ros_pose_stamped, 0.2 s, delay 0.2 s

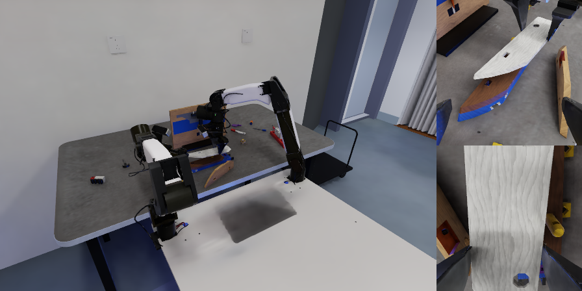R 266 -48 95, -1 0 -100, 100 -9 -1, 54. L 208 165 172, 44 -76 -49, -86 -50 0, 88. Camera -577 430 666, 75 -43 -49, -50 -87 0
right_pose: {position: {x: 0.2663, y: -0.0485, z: 0.0949}, orientation: {x: -0.738, y: -0.675, z: 0.001, w: 0.004}}
right_gripper: {position: 0.0536}
left_pose: {position: {x: 0.2077, y: 0.1654, z: 0.1718}, orientation: {x: 0.748, y: -0.428, z: 0.439, w: 0.253}}
left_gripper: {position: 0.0877}

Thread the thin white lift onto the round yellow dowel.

right_pose: {position: {x: 0.2568, y: -0.0324, z: 0.0874}, orientation: {x: -0.714, y: -0.700, z: 0.000, w: -0.004}}
right_gripper: {position: 0.0129}
left_pose: {position: {x: 0.2077, y: 0.1654, z: 0.1718}, orientation: {x: 0.749, y: -0.428, z: 0.439, w: 0.253}}
left_gripper: {position: 0.0879}
